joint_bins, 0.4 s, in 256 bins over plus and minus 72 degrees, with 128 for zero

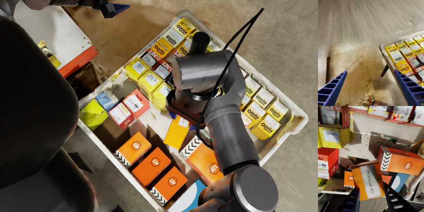R joints -69 -31 67 -80 -73 89 -44, 328 -86 197, -13 -4 -99, 29 -96 0, 47. L joints 3 23 15 -108 47 50 118, 443 321 245, 80 -21 -56, -26 -97 -1, 103. Camera 147 -193 1104, 17 20 -96, 75 -66 0

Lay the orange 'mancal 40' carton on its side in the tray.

134 143 129 160 128 119 129 10 128 128 128 128 128 128 128 255
